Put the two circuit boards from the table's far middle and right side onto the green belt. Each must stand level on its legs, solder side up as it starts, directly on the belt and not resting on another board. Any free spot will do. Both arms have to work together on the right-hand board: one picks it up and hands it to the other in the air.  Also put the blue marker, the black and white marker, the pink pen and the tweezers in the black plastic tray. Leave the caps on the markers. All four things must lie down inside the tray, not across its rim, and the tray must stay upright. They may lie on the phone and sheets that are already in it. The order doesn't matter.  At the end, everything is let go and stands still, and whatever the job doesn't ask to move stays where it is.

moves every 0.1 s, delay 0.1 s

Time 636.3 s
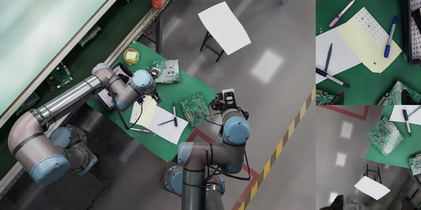C578 R576765303517587546407499537088 L497823331513599507444501583088

L539572423496518510500
L534573418496518510500
L525566425497516509500
L518554437498513507500
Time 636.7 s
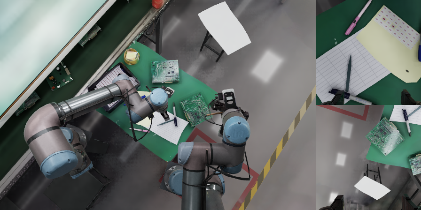C578 R576765303517587546407499537088 L508841311505600502458500591088

L511539455499510505500
L506524472499506503500
L503513485500503502500
L501507493
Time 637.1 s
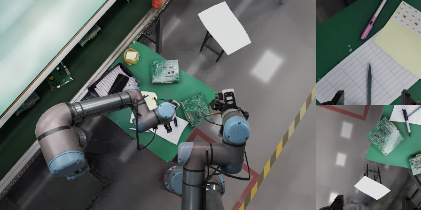C578 R576765303517587546407499537088 L511851299501600500467500594088

L500504496
L500502498
hold
hold
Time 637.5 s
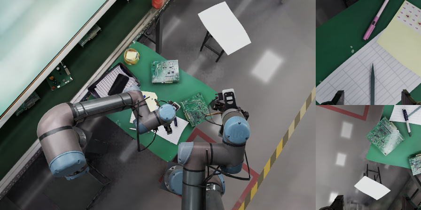C578 R576765303517587546407499537088 L511853298500600501467499595088

hold
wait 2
L500505501499500500460
L500509502499500500460
L500514502500500500460
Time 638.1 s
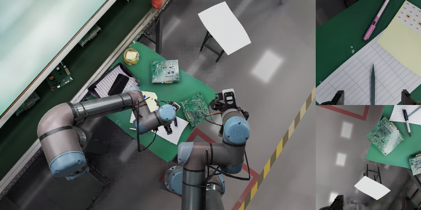C578 R576765303517587546407499537088 L511853298500600501467499594088

L500517502
L501519502500500500460
L501520503500500500466
L501520503500500500475
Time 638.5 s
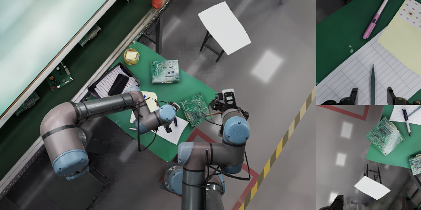C578 R576765303517587546407499537088 L511857298500600500467500594048

L500520503500500500475
L500521502500500500488
L500521501
L500516501
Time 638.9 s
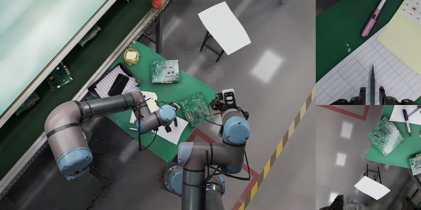C578 R576765303517587546407499537088 L512862298500600500467500594023

L500514501
L500512501
L500510501
L500508501
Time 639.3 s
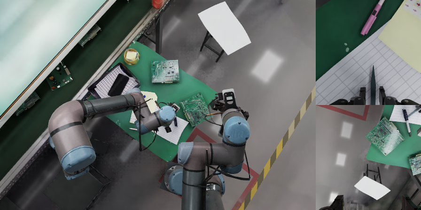C578 R576765303517587546407499537088 L512865298500600500467500594023

L500506501
L500504501
L500502501500500500477
L500501501500500500477
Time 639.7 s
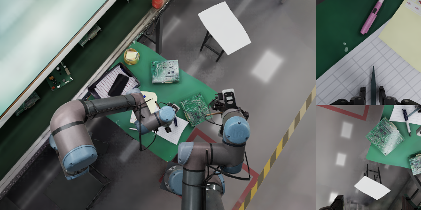C578 R576765303517587546407499537088 L512867298500600500467500594023

L500500501500500500477
hold
L500500500500500500492
L500500500500500500493
